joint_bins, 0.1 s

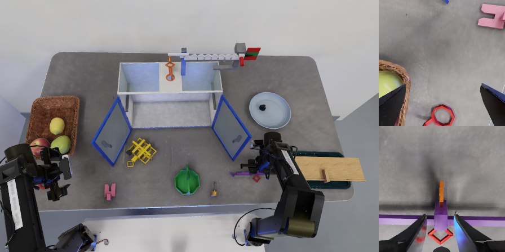R joints -12 89 52 -51 -1 -11, 244 -352 34, -2 0 -100, -1 -100 0, 31. L joints 28 68 60 -68 15 102, 223 369 155, 28 -13 -95, -94 -26 -24, 85. Camera 7 -18 1002, 42 -6 -91, -3 -100 5

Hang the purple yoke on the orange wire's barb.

128 128 128 128 128 128 95 132 149 141 131 130 111 255
